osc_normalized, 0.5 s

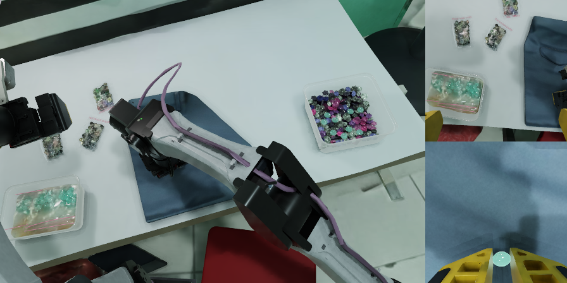R 285 196 44, 13 9 -99, 55 -83 0, 13. L 239 372 304, 43 19 -88, 38 -92 -1, 94. Camera 3 -3 725, 45 14 -88, 6 -99 -12

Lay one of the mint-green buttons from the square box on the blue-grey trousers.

[-0.003, -0.002, -0.001, 0.000, 0.000, 0.000, 0.82, 0.000, 0.000, 0.000, 0.000, 0.000, 0.000, -1.00]
